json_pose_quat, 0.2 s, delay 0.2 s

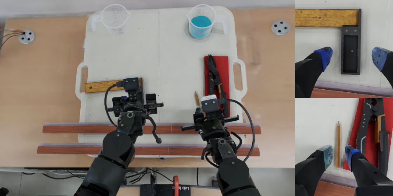R 338 -119 49, 73 13 -67, 19 -98 2, 16. L 369 91 60, 58 5 -81, 9 -100 0, 59. Camera 134 -7 887, 27 7 -96, 1 -100 -7
{"right": {"position": [0.338, -0.119, 0.049], "rotation": [0.029, -0.909, -0.092, -0.405], "gripper": 0.016}, "left": {"position": [0.369, 0.091, 0.060], "rotation": [0.014, -0.951, -0.044, -0.304], "gripper": 0.059}}

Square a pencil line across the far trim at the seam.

{"right": {"position": [0.353, -0.110, 0.018], "rotation": [-0.001, -0.908, -0.104, -0.405]}, "left": {"position": [0.374, 0.093, 0.027], "rotation": [0.012, -0.954, -0.043, -0.298], "gripper": 0.058}}
